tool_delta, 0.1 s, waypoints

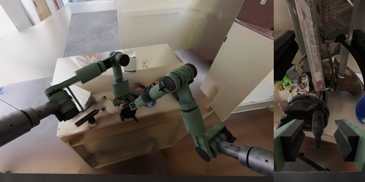R 3 567 410, -31 87 37, 86 9 50, 37. L -75 687 483, 11 96 -25, 88 2 48, 58. Base. Head 0 48. Camera 709, 0 74 67, 100 0 0

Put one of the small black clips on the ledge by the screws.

R501495523501500500502 L499500500500500501458 B500500500 E500499
